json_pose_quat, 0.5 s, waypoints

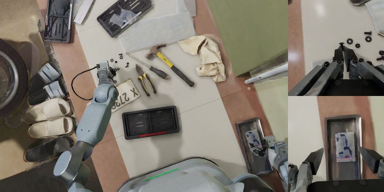R 2 -495 109, 33 -4 -94, -12 -99 0, 75. L 638 71 49, 61 -11 -78, -18 -98 0, 5. Camera 279 -23 1435, 10 -2 -99, -35 -94 -1
{"right": {"position": [0.002, -0.495, 0.109], "rotation": [0.010, 0.984, -0.061, 0.170], "gripper": 0.075}, "left": {"position": [0.638, 0.071, 0.049], "rotation": [0.028, 0.941, -0.084, 0.328], "gripper": 0.005}}

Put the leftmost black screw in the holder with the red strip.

{"left": {"position": [0.449, 0.033, 0.056], "rotation": [0.025, 0.960, -0.023, 0.276], "gripper": 0.001}}
